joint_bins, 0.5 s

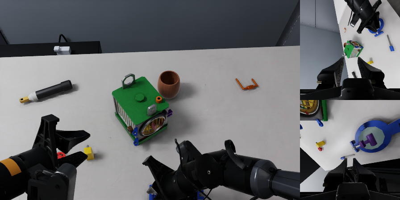R joints 55 90 -42 39 25 56, 178 -10 85, 11 49 -86, -64 -63 -44, 17. L joints -34 51 -43 -27 38 111, 217 134 268, 60 -59 -54, -51 24 -83, 40. Camera -8 16 719, 59 -4 -81, -6 -100 0

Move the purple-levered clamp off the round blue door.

120 145 100 91 189 103 43 128 128 128 128 128 128 104
